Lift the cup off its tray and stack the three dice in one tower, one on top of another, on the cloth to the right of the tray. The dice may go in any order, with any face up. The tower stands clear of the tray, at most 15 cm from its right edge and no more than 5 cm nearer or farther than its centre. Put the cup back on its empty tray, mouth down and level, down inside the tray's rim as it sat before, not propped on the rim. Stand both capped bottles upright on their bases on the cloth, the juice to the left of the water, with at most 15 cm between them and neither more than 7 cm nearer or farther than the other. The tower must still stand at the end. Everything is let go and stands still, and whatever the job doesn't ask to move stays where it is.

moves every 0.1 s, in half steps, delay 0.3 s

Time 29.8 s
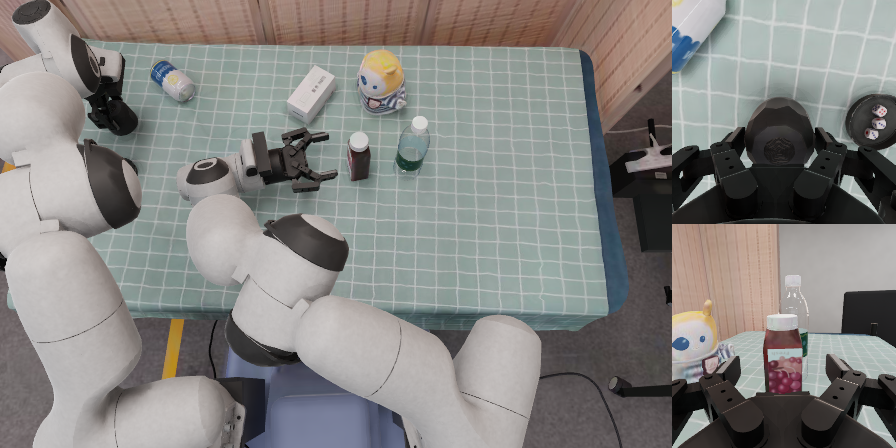C571 R494739372598500520520500402085e477663281 L361754407500600499503499400069e403644306

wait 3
L501510502
L501520502
L501524502
L501514502
L500506500
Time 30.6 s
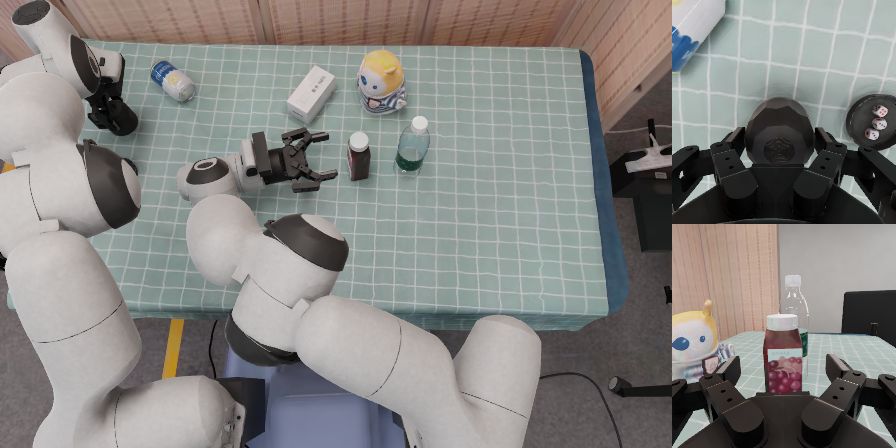C571 R494739372598500520520500402085e477663281 L361755407500600499503499400069e403644306

L500508500
L500512500
L499514502
L499510502
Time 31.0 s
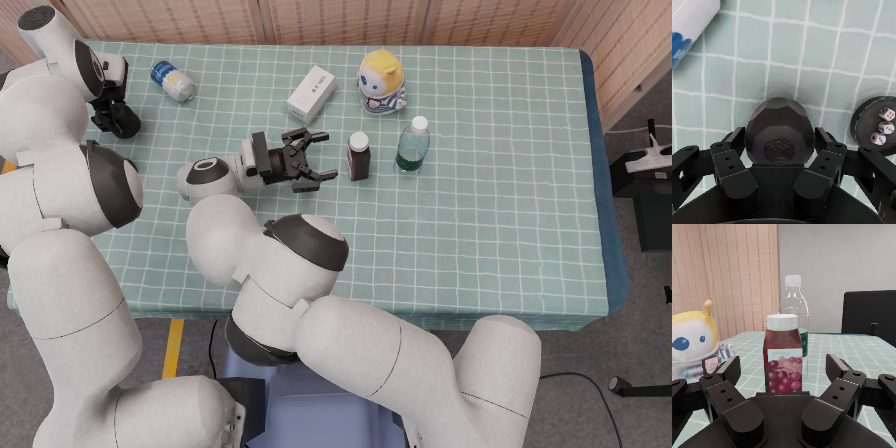C571 R494739372598500520520500402085e477663281 L361757407500600499503499400069e403646307

L499506502
L501504502
hold
hold
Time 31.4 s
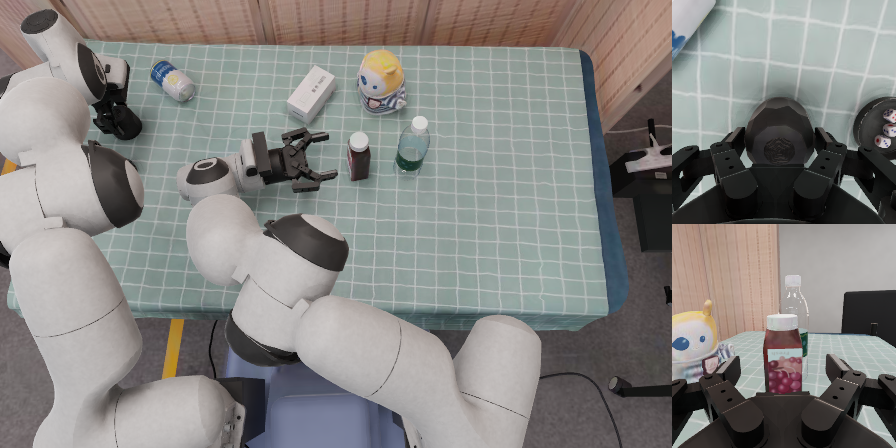C571 R494739372598500520520500402085e477663281 L361760407500600499503499400069e402647307

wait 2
R501496483 L500502500502502499516
R501494468 L500502500500502500516
R501488441 L499500498500500500516
R502486429 L499498498500500500510
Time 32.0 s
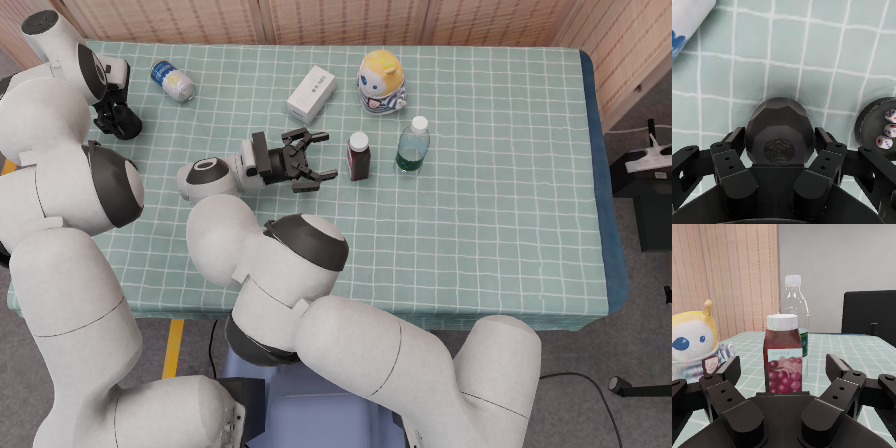C571 R494739371598500520520500402085e477662280 L361760408500600499503499400069e402647308

R506486427 L500482500
R506490436 L499470498
R505494455 L501444496
R504494465 L500428492
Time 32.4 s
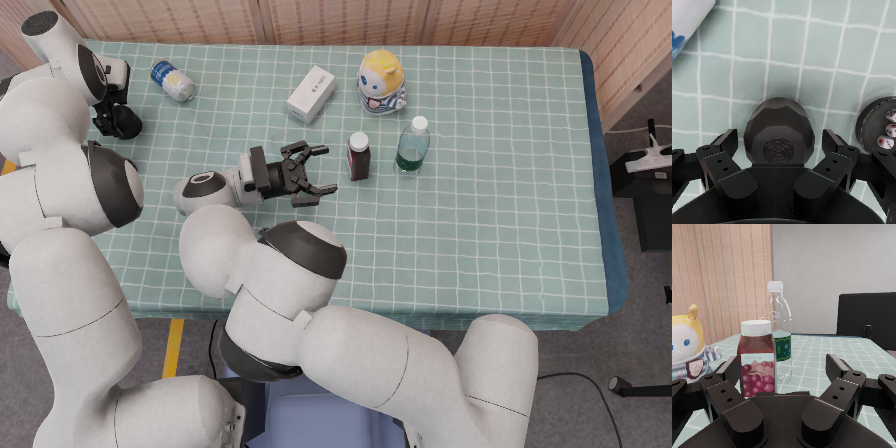C571 R494737360598499521521500402085e477656276 L361760408500600500503500400085e402646307

R503496482 L500432452
R502500493 L501450412
R501502498 L503490382
L503512384
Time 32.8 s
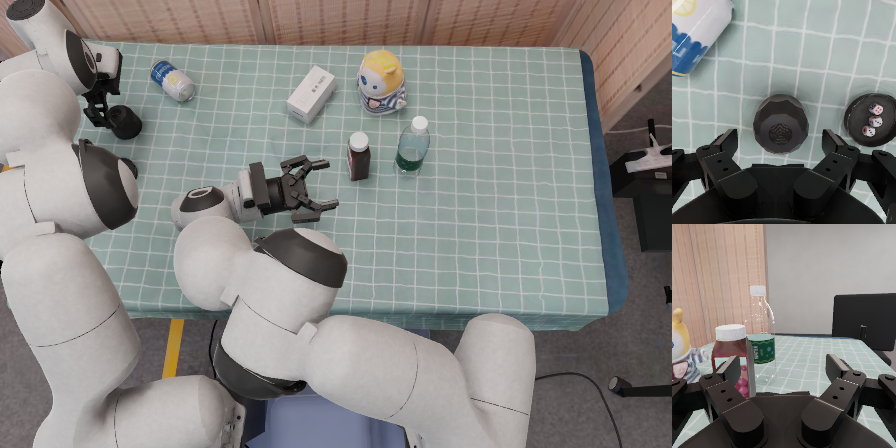C571 R494735352598500521521500402085e477650272 L361748407501600500503500400085e403640304

L504522401
L502516414
L501502441
L500498458
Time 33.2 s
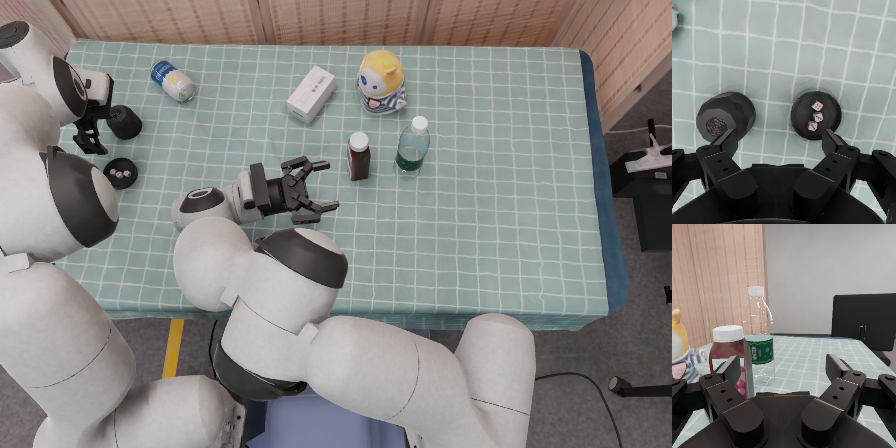C571 R494735352598500521521500402085e478650271 L362746385501600499503499400085e405625293

L499498484
L498500494
hold
hold
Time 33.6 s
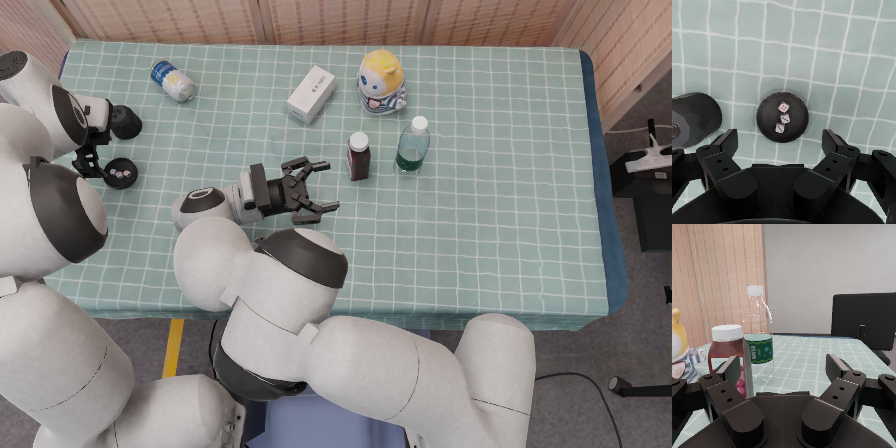C571 R494735352598500520520500402085e478650271 L362747374501600500503500400085e406619287

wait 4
L494508502500504500460
L490514503500510500460
L484524503500514500460
L483528505500518500460
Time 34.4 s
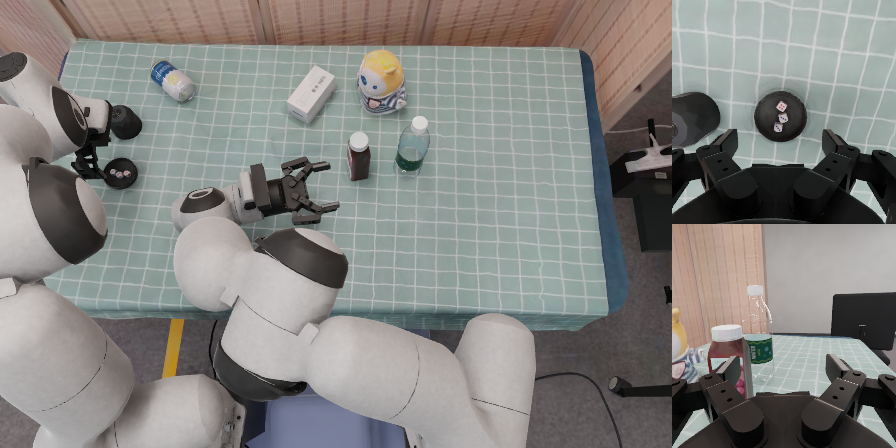C571 R494735351598500520520500402085e478649271 L362747374500600500502500400083e406619286

L485528506500520500460
L487528506500518500467
L493524504502516499477
L494524502502516499487
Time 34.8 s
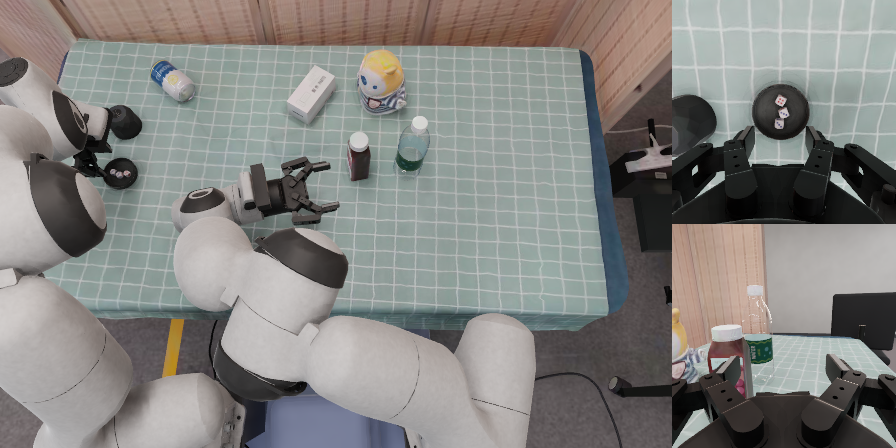C571 R494735351598500520520500402085e478649271 L359752374500600499490499400048e404622289

L498524501500508500500
L500524500
L501522504
L501514502
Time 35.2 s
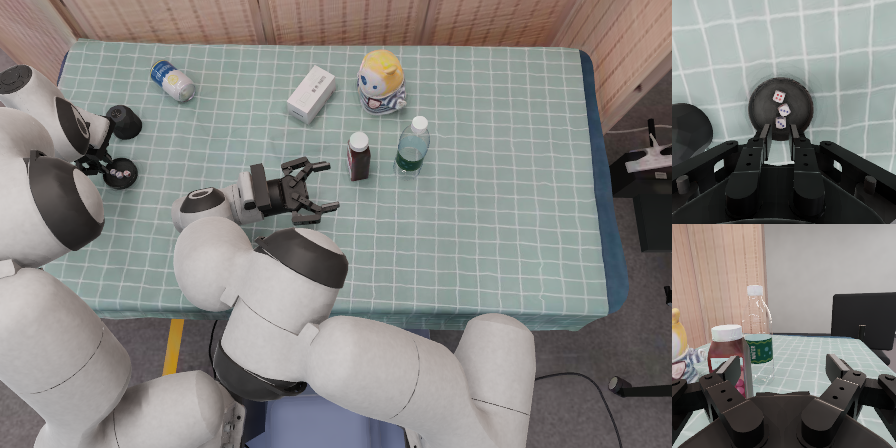C571 R494735351598500520520500402085e478649271 L357757375499600500479500402020e402625291

L502510501
L502510501
L502512501
L501514502
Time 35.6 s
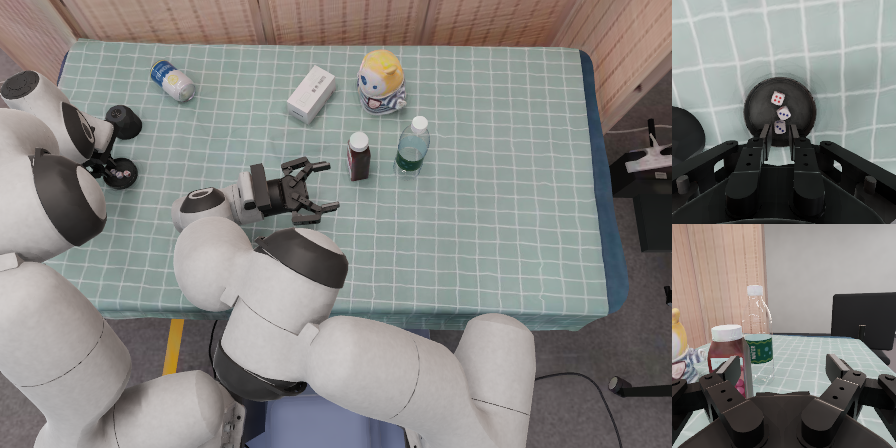C571 R494735351598500520520500402085e478649271 L357761375499600499479499402020e401627293

L501514502
L502508501
hold
hold
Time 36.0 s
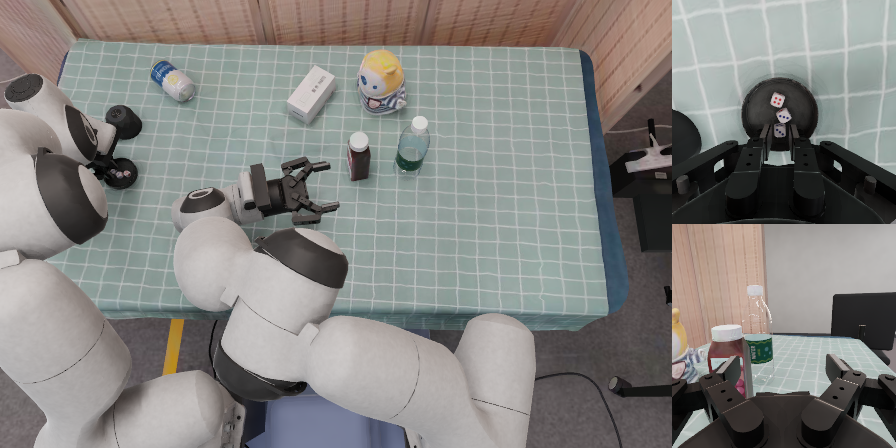C571 R494735351598500520520500402085e478649271 L357764375499600499479499402020e401628294

hold
hold
hold
hold
hold
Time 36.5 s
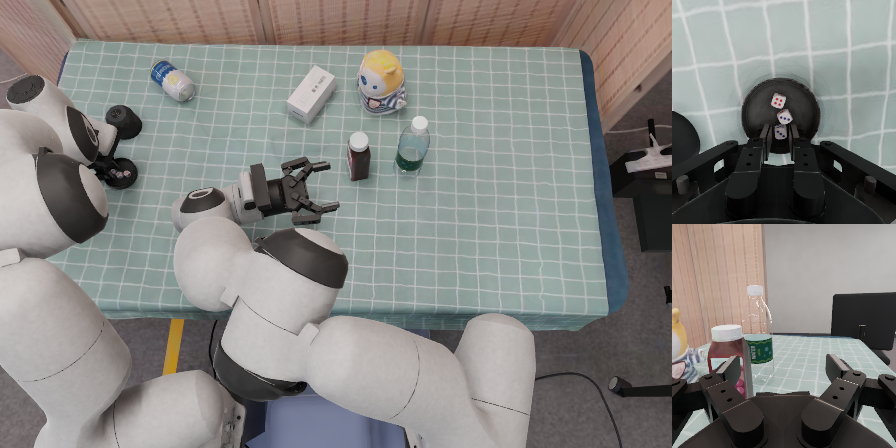C571 R494735351598500520520500402085e478649271 L357765375499600500479499402020e401629295

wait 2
L500500500500500500481
L500500500500500500481
L500500500500500500484
L500502500500500500489
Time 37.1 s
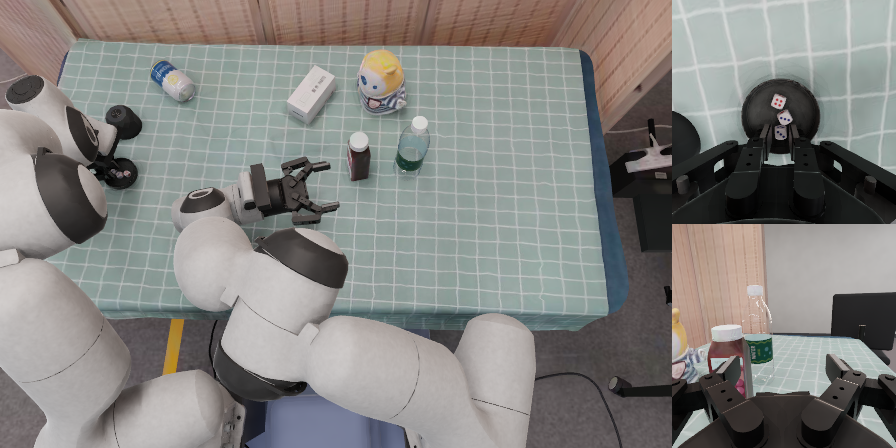C571 R494735351598500520520500402085e478649271 L357765375499600500479500402018e400628295

L500488500500500500489
L500474500500500500489
L516450499
L532440497
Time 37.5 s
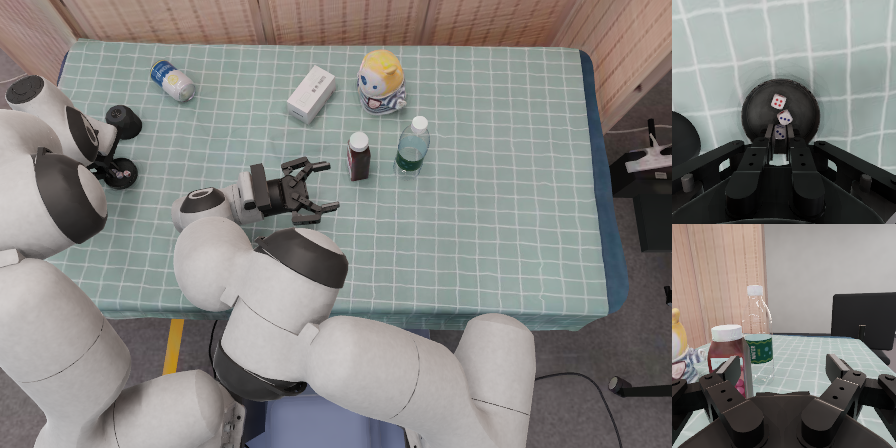C571 R494735351598500520520500402085e478649271 L357764375499600500479500402011e401628294

L574466495
L601494495
L601518497
L581514499
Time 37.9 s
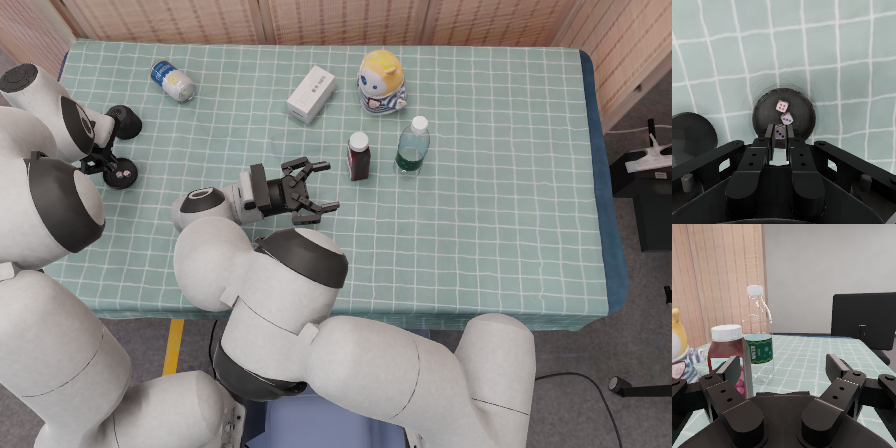C571 R494735351598500520520500402085e478649271 L362755375500600500479500402011e404623290

L547504497
L533500499
L515500502
hold
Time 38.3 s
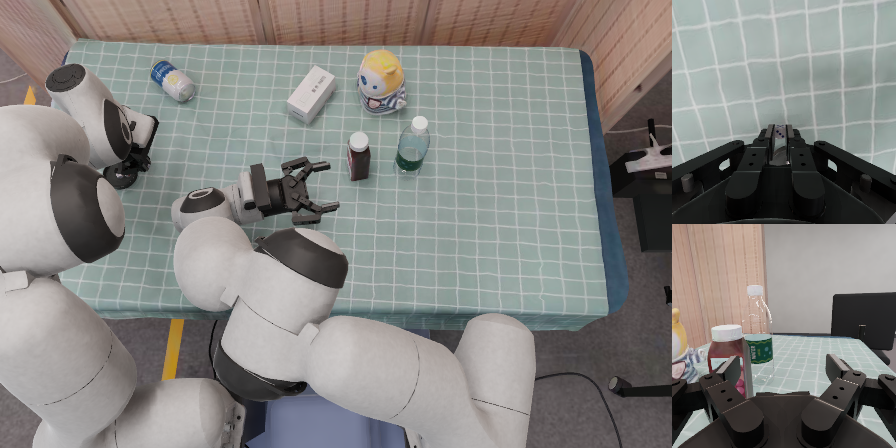C571 R494735351598500520520500402085e478649271 L381757375500600499479499402011e410620289

L496500499
hold
hold
hold
